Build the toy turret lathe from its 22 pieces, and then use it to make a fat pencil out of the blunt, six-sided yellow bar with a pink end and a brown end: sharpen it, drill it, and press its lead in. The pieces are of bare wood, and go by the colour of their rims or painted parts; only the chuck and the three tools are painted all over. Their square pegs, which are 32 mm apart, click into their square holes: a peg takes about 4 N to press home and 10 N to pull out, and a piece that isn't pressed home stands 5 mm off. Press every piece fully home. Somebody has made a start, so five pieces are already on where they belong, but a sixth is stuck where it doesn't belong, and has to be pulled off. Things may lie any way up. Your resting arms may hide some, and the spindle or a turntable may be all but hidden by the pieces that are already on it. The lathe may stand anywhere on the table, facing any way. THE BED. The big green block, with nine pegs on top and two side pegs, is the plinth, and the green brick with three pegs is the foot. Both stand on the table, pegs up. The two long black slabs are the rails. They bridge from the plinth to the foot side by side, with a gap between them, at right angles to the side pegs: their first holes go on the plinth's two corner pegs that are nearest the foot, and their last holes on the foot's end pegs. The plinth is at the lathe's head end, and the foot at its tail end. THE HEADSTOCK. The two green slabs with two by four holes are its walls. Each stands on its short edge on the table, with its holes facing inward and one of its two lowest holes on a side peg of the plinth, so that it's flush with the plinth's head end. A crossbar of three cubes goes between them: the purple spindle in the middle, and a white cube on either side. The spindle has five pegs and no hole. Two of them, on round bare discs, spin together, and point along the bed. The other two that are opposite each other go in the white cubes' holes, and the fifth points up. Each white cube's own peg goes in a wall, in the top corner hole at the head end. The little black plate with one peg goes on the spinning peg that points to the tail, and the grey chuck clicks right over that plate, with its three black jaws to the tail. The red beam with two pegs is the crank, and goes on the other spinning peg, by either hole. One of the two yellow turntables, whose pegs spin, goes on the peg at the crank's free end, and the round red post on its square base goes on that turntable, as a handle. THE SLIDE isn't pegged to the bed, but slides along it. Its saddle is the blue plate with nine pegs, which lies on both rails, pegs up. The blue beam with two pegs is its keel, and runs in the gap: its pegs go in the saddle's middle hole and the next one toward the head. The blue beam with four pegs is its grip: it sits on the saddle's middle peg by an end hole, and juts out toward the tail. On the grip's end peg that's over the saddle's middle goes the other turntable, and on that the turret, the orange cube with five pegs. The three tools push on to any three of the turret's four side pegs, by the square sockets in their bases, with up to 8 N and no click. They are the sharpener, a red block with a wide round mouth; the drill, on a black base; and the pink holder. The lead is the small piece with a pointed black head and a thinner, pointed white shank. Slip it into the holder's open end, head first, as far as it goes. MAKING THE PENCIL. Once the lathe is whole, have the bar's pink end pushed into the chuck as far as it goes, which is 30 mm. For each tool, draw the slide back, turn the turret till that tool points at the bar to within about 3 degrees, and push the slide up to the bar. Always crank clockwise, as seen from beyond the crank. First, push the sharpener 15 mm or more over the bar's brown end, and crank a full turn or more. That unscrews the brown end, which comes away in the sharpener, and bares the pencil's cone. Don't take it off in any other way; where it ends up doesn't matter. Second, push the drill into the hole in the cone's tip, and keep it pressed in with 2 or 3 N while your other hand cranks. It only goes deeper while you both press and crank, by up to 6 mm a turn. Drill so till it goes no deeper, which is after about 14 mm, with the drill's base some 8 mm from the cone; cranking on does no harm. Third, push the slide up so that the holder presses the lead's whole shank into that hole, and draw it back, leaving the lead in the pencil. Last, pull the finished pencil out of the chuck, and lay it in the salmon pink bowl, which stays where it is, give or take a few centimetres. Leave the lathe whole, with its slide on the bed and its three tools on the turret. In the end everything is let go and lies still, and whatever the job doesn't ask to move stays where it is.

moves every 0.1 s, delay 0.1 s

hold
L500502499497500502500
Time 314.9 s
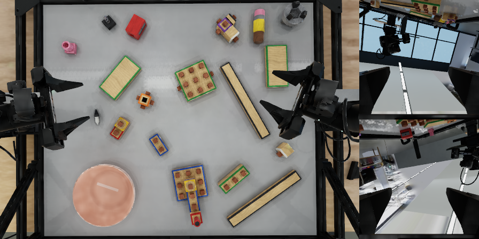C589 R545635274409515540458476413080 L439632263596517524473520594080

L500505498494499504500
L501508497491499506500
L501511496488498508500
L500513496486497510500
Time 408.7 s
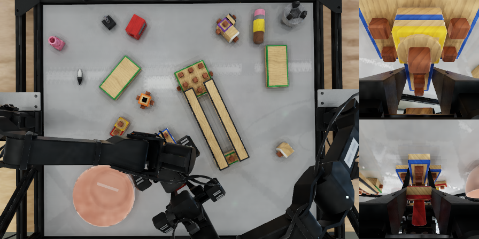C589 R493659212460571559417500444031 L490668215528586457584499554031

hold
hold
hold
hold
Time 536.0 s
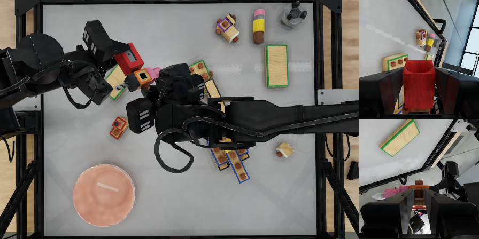C589 R474629271428557540430443457013 L464628289571557541548418530037

hold
hold
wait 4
L501502497498499498490
L500503495495499497490
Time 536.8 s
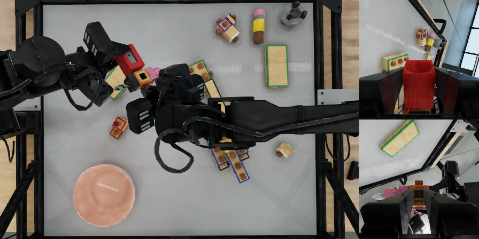C589 R474629271428557540430443457013 L465628288572556541547417531037

L501502495497502499490
L504499496501506501490
L504497495505504502490
L503496494506500503490
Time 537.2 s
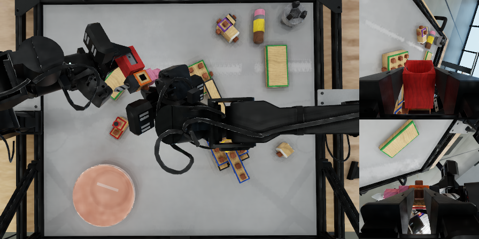C589 R474629270428558539430443457013 L465628287573556539548417529037

L502498493503496502490
L500499494500494500490
L500500494498496499490
R500499502 L501501494497499498490
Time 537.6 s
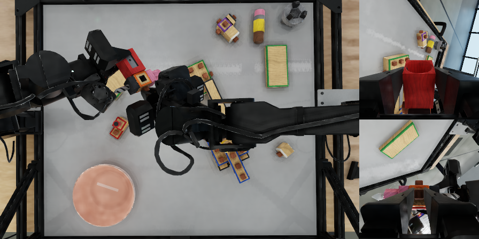C589 R474629270428558538431443456013 L465628286568557546547418531037

R500499502 L502501494495501496490
R500499502 L503502494495502496490
R499498503 L505500494496505497490
R500498504 L506500494498507498490
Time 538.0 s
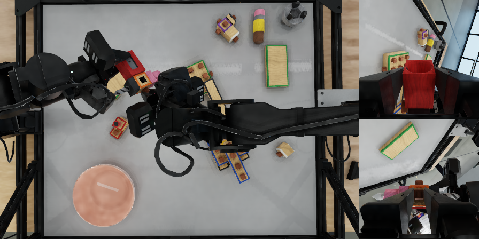C589 R474630269428558538431443456013 L465629285571556543544418535037

R500499504 L505499494499506499490
R500499504 L504498495502505501490
R500498504 L504496496504505502490
R500499504 L503496495504501502490
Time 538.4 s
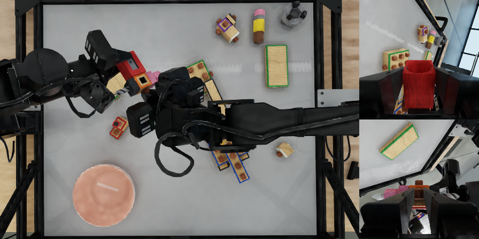C589 R474630269428558538431443456013 L465629285572556541547417531037

R499498504 L501497495503497502490
R500498505 L501499495499496500490
R500498505 L501501494496497497490
R500499504 L503500496497501497490
